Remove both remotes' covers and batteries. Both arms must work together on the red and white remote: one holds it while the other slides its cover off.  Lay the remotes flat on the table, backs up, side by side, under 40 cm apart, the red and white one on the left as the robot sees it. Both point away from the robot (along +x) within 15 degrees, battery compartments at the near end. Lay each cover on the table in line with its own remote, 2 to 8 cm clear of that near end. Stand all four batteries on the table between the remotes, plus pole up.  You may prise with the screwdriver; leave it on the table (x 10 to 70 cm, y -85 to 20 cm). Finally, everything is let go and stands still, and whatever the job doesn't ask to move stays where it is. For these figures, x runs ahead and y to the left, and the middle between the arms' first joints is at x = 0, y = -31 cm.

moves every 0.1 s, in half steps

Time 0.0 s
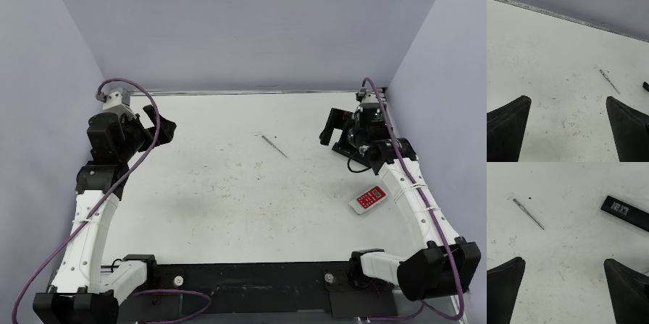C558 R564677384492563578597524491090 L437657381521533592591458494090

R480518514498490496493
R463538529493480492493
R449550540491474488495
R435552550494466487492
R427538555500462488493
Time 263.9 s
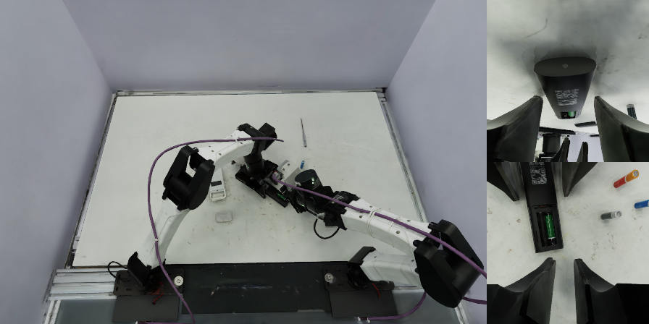C558 R534720357464571561572479566019 L515733369517597485564500576062

R448454514562452501493
R454448520553466505495
R457442526542478510500
R462448531533488514500
R467460530528492516500
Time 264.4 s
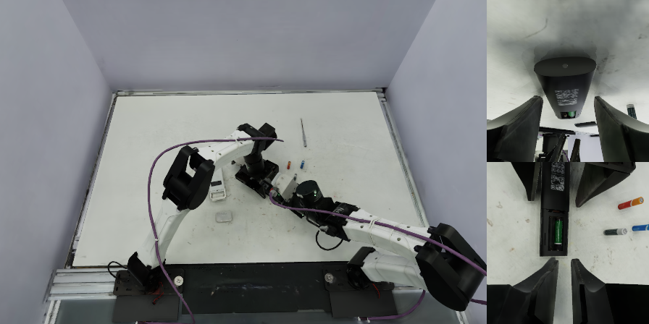C558 R531721357456563564559466573013 L515733369517597485564500576062

R473476524524494514500
R474478522520496514500
R474476522520496514500
R473470524522496515500
R473472524522496515500
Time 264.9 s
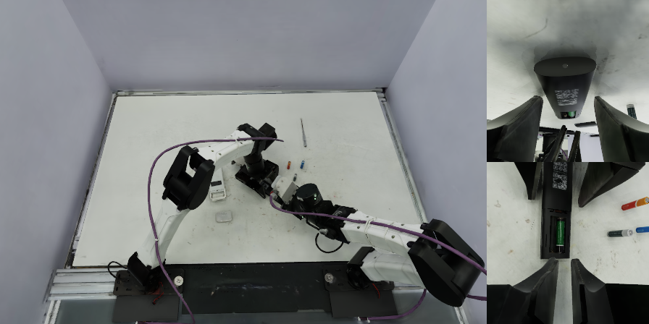C558 R531724357456562565559465573013 L515733369517597485564500576062

R474478522520496514500
R474478522518496513500
R474472522518498513500
R473464524520498514500
R473460524520498514500
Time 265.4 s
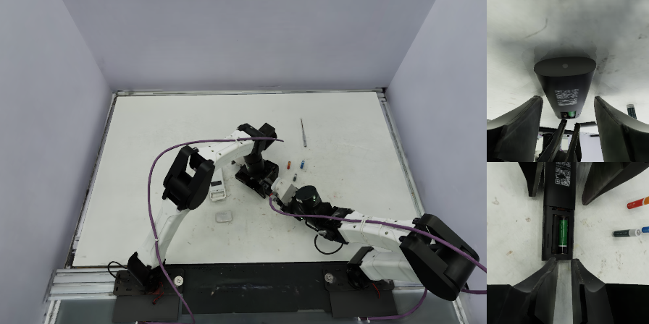C558 R531727357456561565559465573013 L515733369517597485564500576062

R475460520520496514500
R476462518518496513500
R476464518516496512500
R477464517516496512500
R480468514513498510500
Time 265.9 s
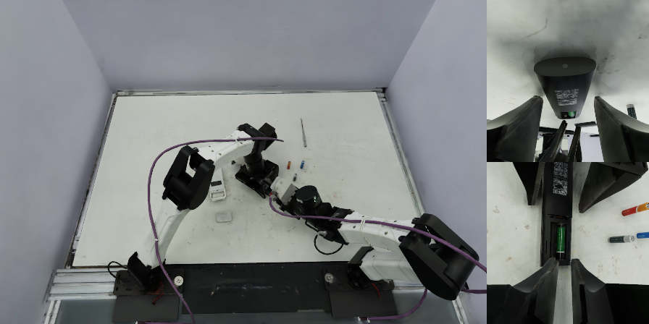C558 R529725358453557567559463572013 L515733369517597485564500576062

R484474512511498509500
R491482508506500506500
R496488507
R499492502
R499494502
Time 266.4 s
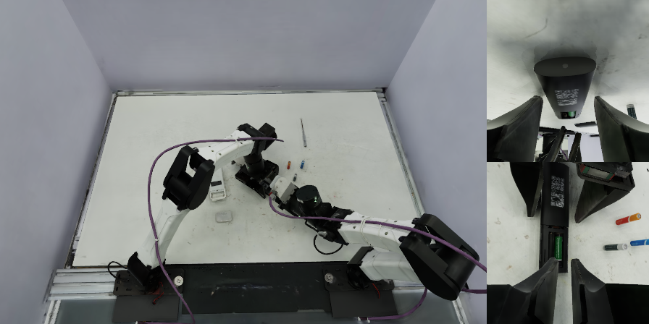C558 R527722359451554569560462571013 L515733369517597485564500576062

hold
hold
hold
L500498500500500500463
L500498500500500500463
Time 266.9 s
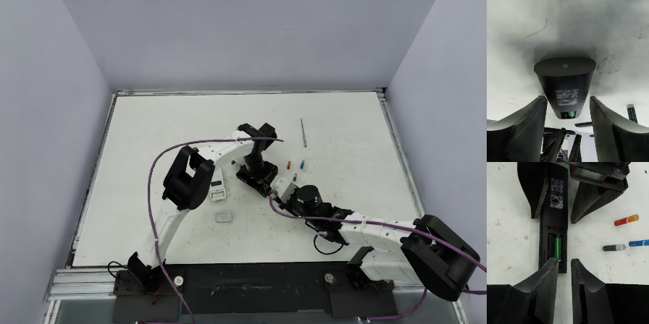C558 R527722359451553569560462571013 L515733369517597485564500576046

L500498500500500500474
L500498500500500500486
L500498500500500500486
L500498500500500500486
L498502503
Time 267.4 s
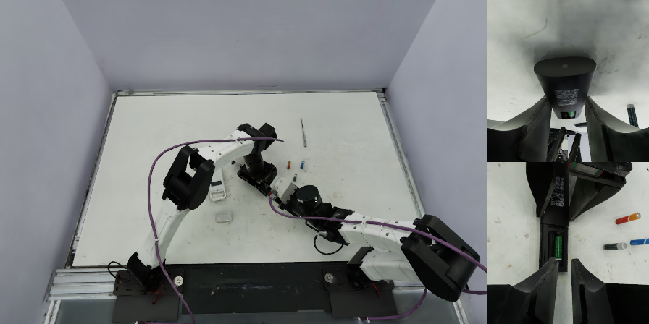C558 R528723359452554569559463571013 L515733369518597485564500576040

L494506506
L491510508
L490514510
L492514507
L491514504
L491514504
L491514504
L491514504
L491514504
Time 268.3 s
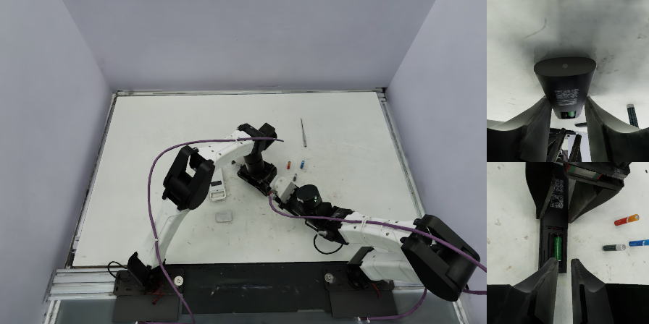C558 R527722359451554569559462571013 L515733369518597486565500576040

L491514504
L491514504
L491514504
L492514502
L492512502
